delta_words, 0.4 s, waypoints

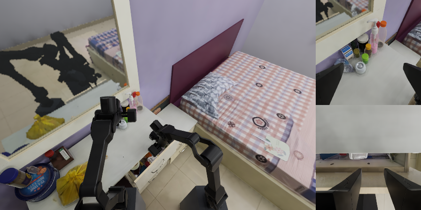R 13 886 399, -15 98 14, 69 0 72, 32. L -197 596 450, -3 64 77, 100 0 4, 86. Camera 885, 0 77 64, 100 0 0

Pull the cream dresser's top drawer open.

R left 1 down 5 tipaway 0 open 15 L right 0
